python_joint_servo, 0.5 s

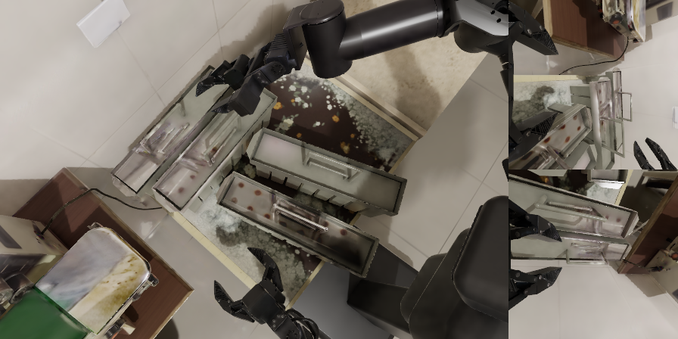R joints 67 -150 -60 -83 -46 17 23, 668 -41 320, 54 44 -72, 79 4 62, 49. L joints 24 21 19 -159 52 71 24, 382 232 230, 82 -11 -56, -13 -99 0, 103. Camera 341 192 1065, 16 -21 -96, -79 -62 0
right.servo_j([1.164, -2.620, -1.044, -1.444, -0.811, 0.293, 0.396])
right.gripper.move(0.049)
left.servo_j([0.423, 0.373, 0.333, -2.781, 0.911, 1.239, 0.418])
left.gripper.move(0.103)

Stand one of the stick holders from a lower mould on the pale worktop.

right.servo_j([1.327, -2.731, -1.068, -1.276, -0.741, 0.191, 0.210])
right.gripper.move(0.048)
